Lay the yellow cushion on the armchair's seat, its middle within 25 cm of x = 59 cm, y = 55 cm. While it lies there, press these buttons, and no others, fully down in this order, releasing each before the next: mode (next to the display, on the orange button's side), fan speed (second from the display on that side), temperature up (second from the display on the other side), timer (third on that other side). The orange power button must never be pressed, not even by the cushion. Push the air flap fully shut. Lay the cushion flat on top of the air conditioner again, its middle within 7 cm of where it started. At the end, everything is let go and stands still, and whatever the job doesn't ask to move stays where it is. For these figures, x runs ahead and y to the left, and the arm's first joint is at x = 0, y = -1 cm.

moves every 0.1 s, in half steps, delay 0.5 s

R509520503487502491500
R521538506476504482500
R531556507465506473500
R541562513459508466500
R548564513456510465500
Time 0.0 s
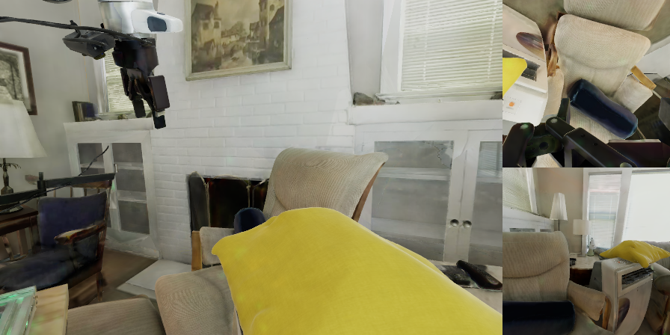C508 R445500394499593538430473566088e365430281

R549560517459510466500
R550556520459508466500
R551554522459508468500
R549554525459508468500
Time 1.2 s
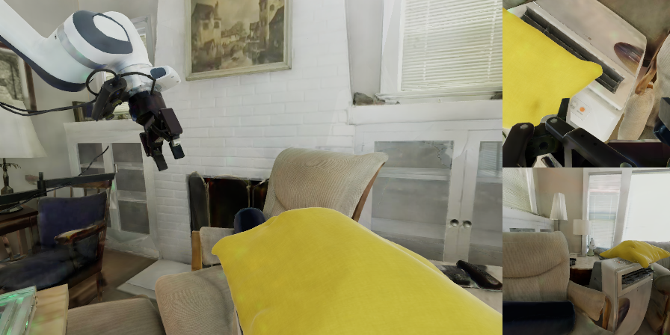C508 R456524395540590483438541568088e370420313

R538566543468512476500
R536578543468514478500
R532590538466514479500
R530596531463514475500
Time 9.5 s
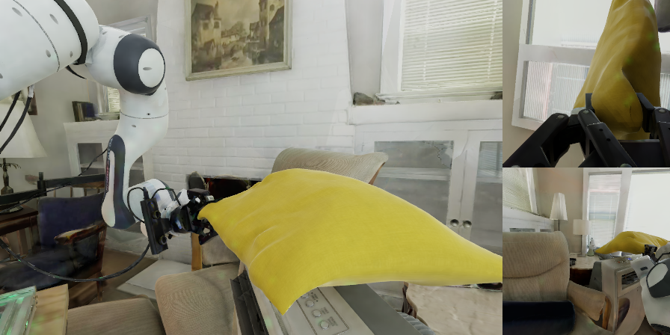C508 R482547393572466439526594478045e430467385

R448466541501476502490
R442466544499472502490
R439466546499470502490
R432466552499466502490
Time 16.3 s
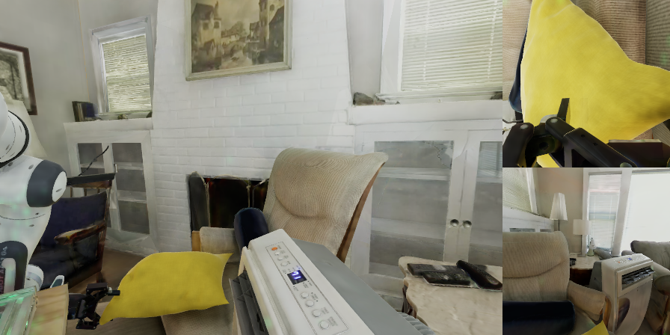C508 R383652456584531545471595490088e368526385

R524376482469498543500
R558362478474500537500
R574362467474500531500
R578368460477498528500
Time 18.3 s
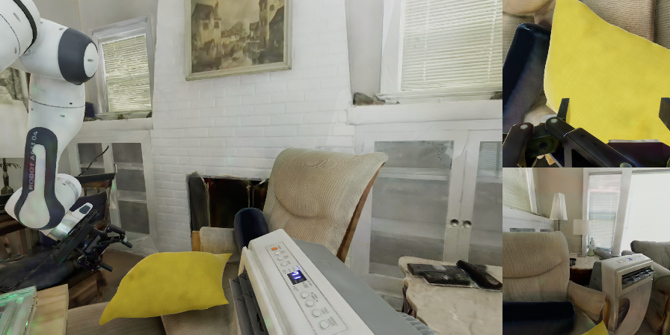C508 R393607453565568532438573471088e392460388

hold
hold
hold
hold
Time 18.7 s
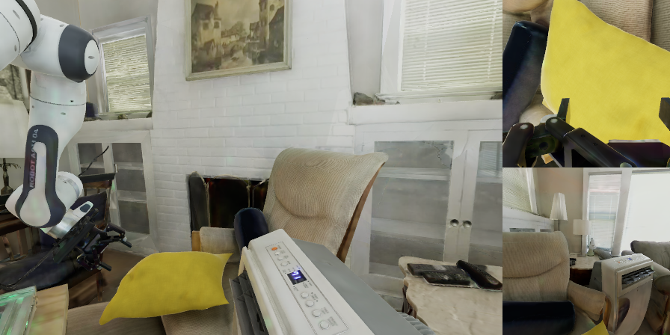C508 R393607453564570532437572469088e393459388

hold
R535476483506514505490
R571448466511528509490
R602422451517540516481
R620404441520544519490
R626394433523546520481
R625392429523546520490
R620392426523548520480
R615394426522548518490
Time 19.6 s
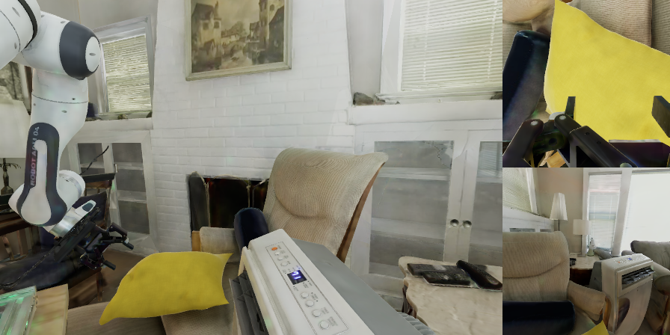C508 R397605451565571528434571475076e395456386

R601406432522542516480
R588418440519538515490
R579430445519534513491
R551452462513524509500
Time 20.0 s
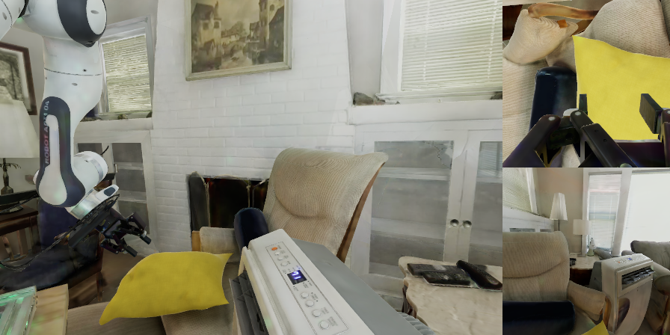C508 R415592443563575520424565498056e404443377

R552458464513524509491
R556460462514526511490
R565458460516530512492
R579458456516534512500
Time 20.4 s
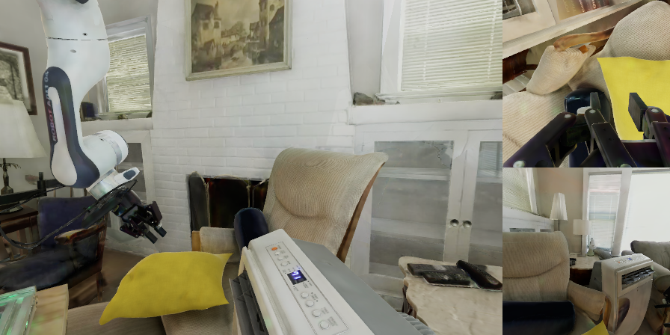C508 R431580435560579513421558519035e409431364

R584458452517534514500
R578462454516532512500
R578466454516532512492
R577468452516532512492
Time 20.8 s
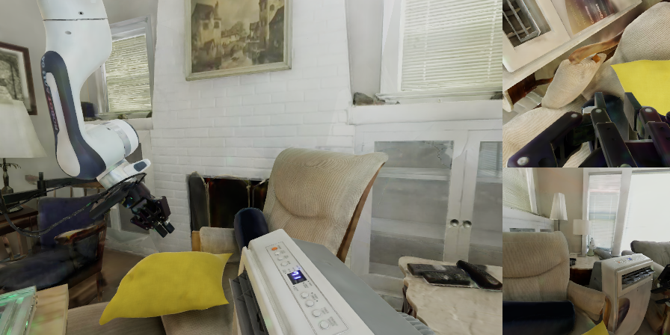C508 R440574429558581510421553532026e410426356

R572472455514530512494
R576476454514532512500
R580478453514532512500
R575482457512528513500
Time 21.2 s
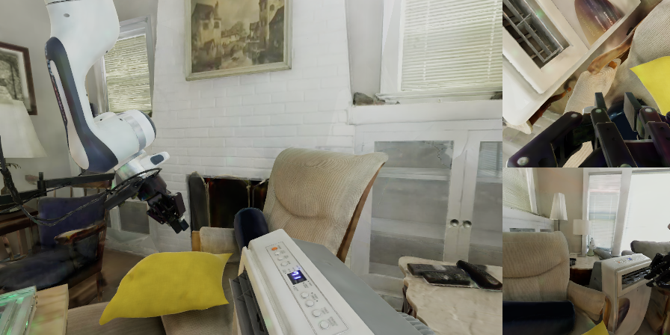C508 R452569423554584506425545549025e412423349

R578482454512528513493
R580482453512530513493
R574484455512528513494
R576484454514528512500
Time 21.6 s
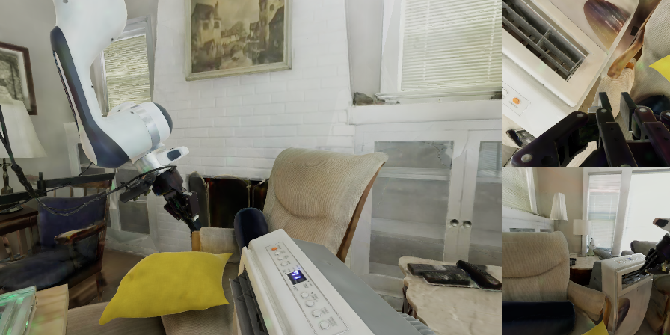C508 R464566417549587503432536564018e414421344

R580484453514530512500
R577486456512528511500
R579486456512528511492
R582484459512528511492
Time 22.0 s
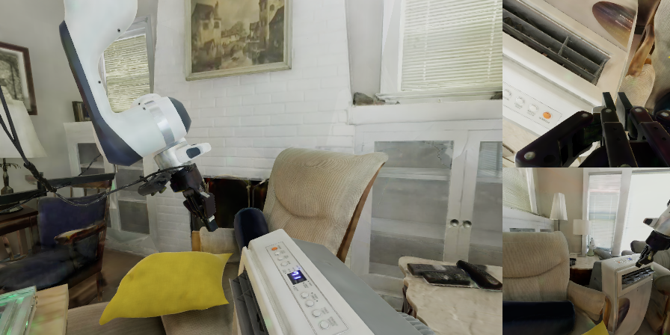C508 R476564410543590501442527577011e417421340

R580486461512528511494
R584488460512528511500
R586494460512528511500
R583498463511526509500
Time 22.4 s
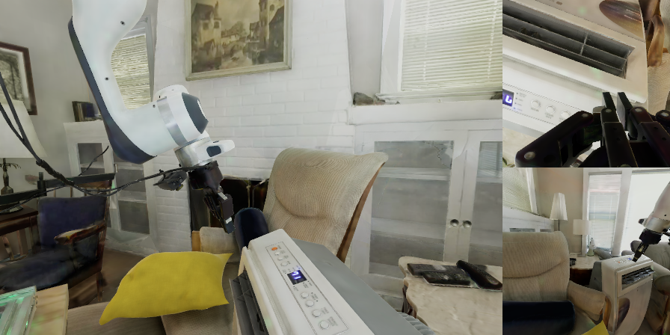C508 R487563403537593501454518587010e419420337

R572512468509520508490
R559524474506514507497
R547534482504510505497
R538534488504506505500
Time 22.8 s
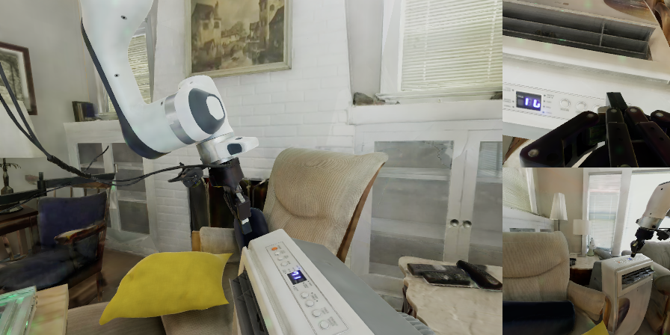C508 R498560396530595501468509594003e421420335

R534532494501504504500
R530526497501504504500
R529524498
R527522498503502503500
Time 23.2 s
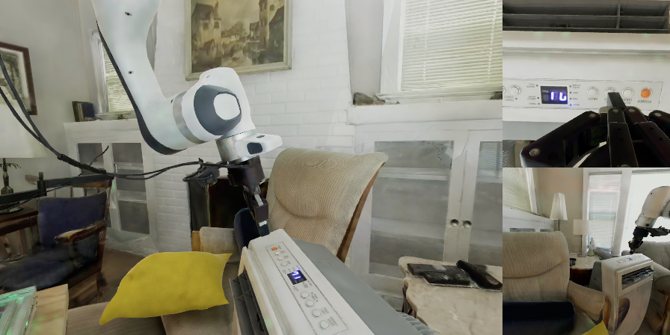C508 R507560389527596503480503598000e424421333

R527522498
R525522499501502504500
R521518502
R517516507
